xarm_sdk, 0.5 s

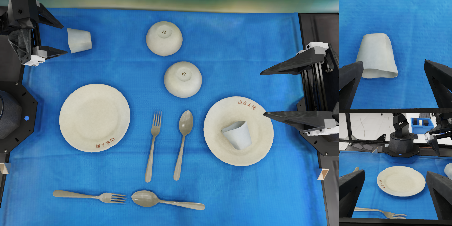R -10 -175 312, -3 100 0, 100 3 4, 67. L 195 287 125, 25 -57 -78, -97 -18 -18, 67. Camera -137 6 678, 24 -2 -97, 1 -100 2
right.set_servo_cartesian([-10.3, -175.5, 311.8, 83.3, -88.0, -171.6])
right.set_gripper_position(850)
left.set_servo_cartesian([195.1, 286.8, 124.6, -166.7, -36.6, -87.5])
left.set_gripper_position(849)

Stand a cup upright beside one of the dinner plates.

right.set_servo_cartesian([-10.3, -175.5, 311.8, 81.9, -88.0, -170.2])
left.set_servo_cartesian([225.1, 295.4, 108.6, -174.3, -36.5, -82.3])
